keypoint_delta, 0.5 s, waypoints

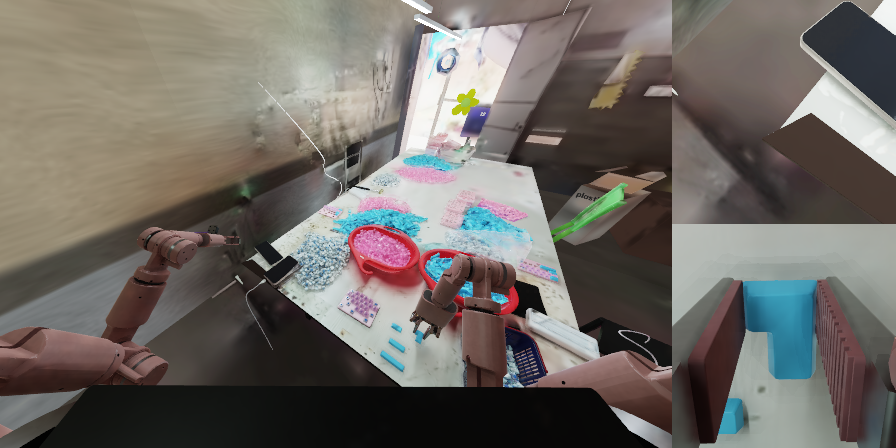R 278 662 279, 0 100 1, 80 0 -60, 25. L -441 524 573, -2 69 73, 100 0 2, 81. Base. Camera 704, 0 61 80, 100 0 0

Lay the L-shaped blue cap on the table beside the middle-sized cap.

R497522499488500506511500489 L500500500 B500500500
